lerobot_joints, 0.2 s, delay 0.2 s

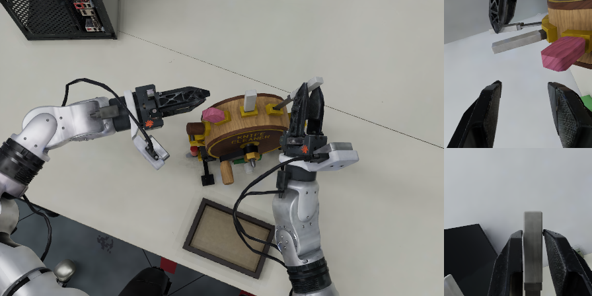R joints -47 -19 29 8 61 -20 -12, 433 -46 270, 87 25 43, 46 -72 -52, 15. L joints -64 77 -48 13 22 -42 4, 370 104 256, 60 -80 -9, 16 23 -96, 40. Camera 105 -38 942, 28 11 -95, 37 -93 0
{"right_j1.pos": -46.6, "right_j2.pos": -19.0, "right_j3.pos": 29.0, "right_j4.pos": 8.0, "right_j5.pos": 61.4, "right_j6.pos": -20.3, "right_j7.pos": -12.5, "right_grip.pos": 19, "left_j1.pos": -63.9, "left_j2.pos": 77.3, "left_j3.pos": -47.5, "left_j4.pos": 12.5, "left_j5.pos": 21.5, "left_j6.pos": -42.1, "left_j7.pos": 4.5, "left_grip.pos": 49}

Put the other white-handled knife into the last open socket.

{"right_j1.pos": -45.3, "right_j2.pos": -17.3, "right_j3.pos": 30.2, "right_j4.pos": 9.5, "right_j5.pos": 59.5, "right_j6.pos": -22.4, "right_j7.pos": -11.8, "right_grip.pos": 0, "left_j1.pos": -63.9, "left_j2.pos": 77.3, "left_j3.pos": -47.5, "left_j4.pos": 12.5, "left_j5.pos": 21.5, "left_j6.pos": -42.1, "left_j7.pos": 4.5, "left_grip.pos": 50}
